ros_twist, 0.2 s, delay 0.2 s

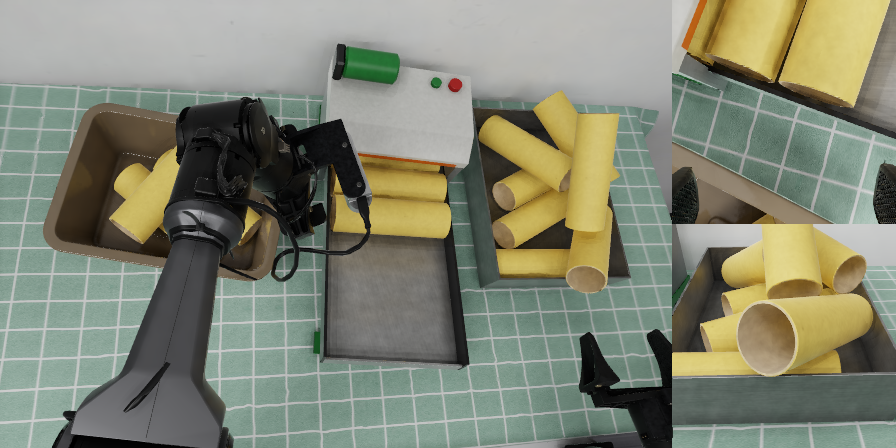R 178 -296 145, 96 -4 -28, -3 -100 2, 100. L 393 133 171, 17 -39 -91, -96 -26 -6, 74. Camera 156 206 733, 31 -19 -93, -7 -98 17

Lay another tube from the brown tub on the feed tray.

right_twist: {linear: {x: 0.000, y: 0.000, z: 0.000}, angular: {x: 0.00, y: 0.00, z: 0.00}}
right_gripper: {position: 0.100}
left_twist: {linear: {x: 0.036, y: 0.121, z: 0.002}, angular: {x: 0.03, y: 0.06, z: 0.51}}
left_gripper: {position: 0.074}
